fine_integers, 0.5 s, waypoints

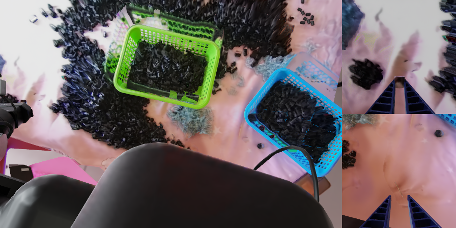R 116 -185 70, 49 13 -86, 26 -97 0, 28. L 185 503 56, 51 19 -84, 34 -94 0, 16. Camera 139 9 1035, 15 5 -99, 29 -96 0
11630,-18537,6983,-29423,-3882,-7946,2797,18457,50339,5614,-28766,-4974,-8491,1551

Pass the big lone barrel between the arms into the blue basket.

11619,-18604,6943,-29468,-3808,-7885,2920,18631,48740,8555,-29276,-3967,-8902,0
